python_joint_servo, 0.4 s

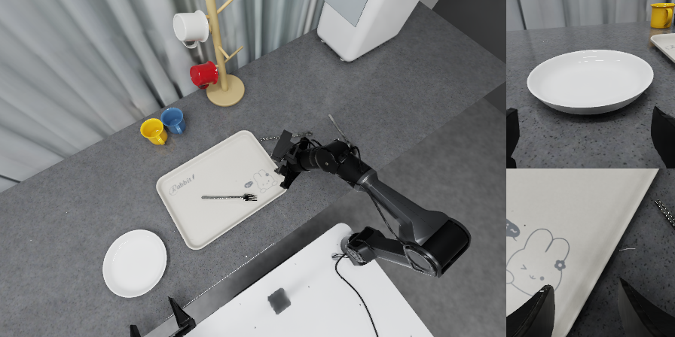R joints 6 77 -59 16 47 -33, 333 -231 73, 46 23 -86, 51 -86 4, 44. L joints -2 -3 4 -5 9 9, 182 290 56, 99 0 -16, -2 -99 -12, 100. Camera 155 -4 760, 29 -20 -93, -56 -83 0
right.servo_j([0.109, 1.352, -1.027, 0.275, 0.819, -0.571])
right.gripper.move(0.044)
left.servo_j([-0.030, -0.045, 0.068, -0.084, 0.155, 0.156])
left.gripper.move(0.100)

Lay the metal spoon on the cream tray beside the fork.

right.servo_j([-0.077, 1.337, -0.978, 0.297, 0.818, -0.593])
right.gripper.move(0.045)
